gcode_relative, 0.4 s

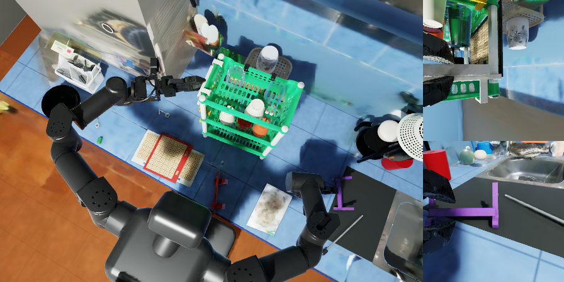R 507 -540 68, 31 -74 -60, -23 55 -80, 30. L 577 188 421, 57 -82 0, -1 0 100, 20. Camera 124 -81 1435, 24 12 -96, 46 -89 0

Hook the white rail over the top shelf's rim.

T1 G91 G1 X0.0 Y0.0 Z0.0 A0.0 B0.0 C0.0 S30.7
T2 G91 G1 X-0.4 Y-0.1 Z-0.3 A0.0 B0.0 C0.0 S0.0
